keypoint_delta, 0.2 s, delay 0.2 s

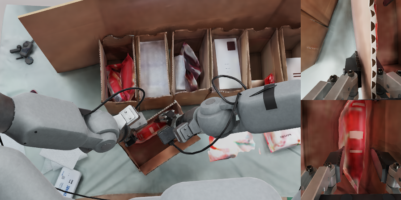R 28 1156 210, -46 88 12, -52 -38 77, 40. L -54 1151 191, 21 97 14, 54 1 -84, 5. Camera 1275, 0 97 25, 100 0 0

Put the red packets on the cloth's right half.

R494527502513501482515516479 L500500500497500504503500495
